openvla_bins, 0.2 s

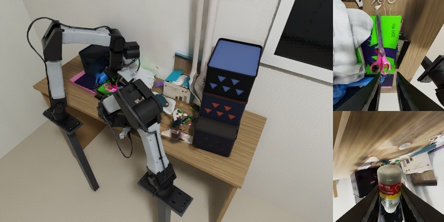R -75 44 1038, 72 4 69, -37 -83 43, 35. L -252 -149 1166, -19 60 78, -48 63 -61, 31. Camera 869, 1 -69 -73

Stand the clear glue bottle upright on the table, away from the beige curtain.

110 141 122 117 146 80 58 128 128 128 128 128 128 83
